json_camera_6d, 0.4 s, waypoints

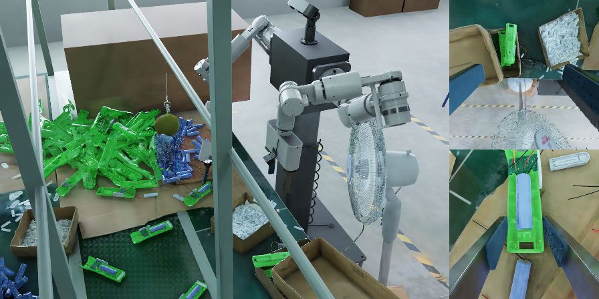R -70 151 2000, -25 97 2, -78 -22 59, 41. L 173 97 1495, -3 83 56, -37 -53 76, 94. Camera 1289, 0 -83 -56
{"right": {"position": [-0.070, 0.151, 2.000], "rotation": [-0.574, -0.134, -0.808, -0.778, -0.217, 0.589], "gripper": 0.041}, "left": {"position": [0.173, 0.097, 1.495], "rotation": [-0.930, 0.183, -0.320, -0.367, -0.529, 0.765], "gripper": 0.094}}

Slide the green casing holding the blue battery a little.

{"right": {"position": [-0.072, 0.163, 1.978], "rotation": [-0.675, -0.212, -0.707, -0.657, -0.263, 0.706], "gripper": 0.000}, "left": {"position": [0.173, 0.097, 1.495], "rotation": [-0.929, 0.183, -0.321, -0.368, -0.529, 0.765], "gripper": 0.094}}
